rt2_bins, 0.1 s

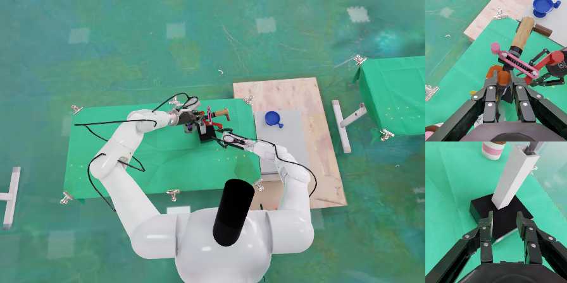R 516 -1 105, 46 74 -49, 89 -37 28, 38. L 555 71 306, 39 -51 -77, -79 -61 0, 19. Camera 55 30 1415, 30 -1 -95, -3 -100 0

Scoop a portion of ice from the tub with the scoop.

0 128 128 128 128 128 128 154 133 133 130 125 133 138 255
